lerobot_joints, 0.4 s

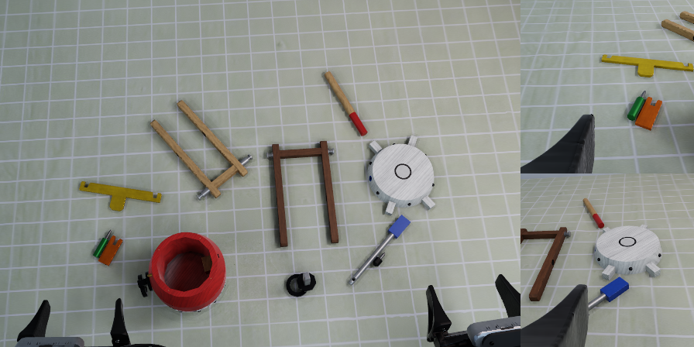R joints 5 0 2 14 18 -8, 177 -263 139, 94 14 -31, 12 -99 -8, 100. L joints 0 0 3 -2 21 3, 176 294 117, 94 -1 -35, -2 -100 -1, 100. Camera -5 42 1074, 37 -2 -93, -4 -100 0
{"right_j1.pos": 4.5, "right_j2.pos": 0.3, "right_j3.pos": 1.8, "right_j4.pos": 14.4, "right_j5.pos": 18.1, "right_j6.pos": -7.6, "right_grip.pos": 100, "left_j1.pos": 0.4, "left_j2.pos": -0.3, "left_j3.pos": 2.5, "left_j4.pos": -2.1, "left_j5.pos": 21.4, "left_j6.pos": 2.7, "left_grip.pos": 100}

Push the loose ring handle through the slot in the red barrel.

{"right_j1.pos": 4.5, "right_j2.pos": 0.3, "right_j3.pos": 1.8, "right_j4.pos": 14.4, "right_j5.pos": 18.1, "right_j6.pos": -7.6, "right_grip.pos": 100, "left_j1.pos": -13.7, "left_j2.pos": 21.0, "left_j3.pos": -10.3, "left_j4.pos": -3.0, "left_j5.pos": 26.5, "left_j6.pos": 7.2, "left_grip.pos": 44}
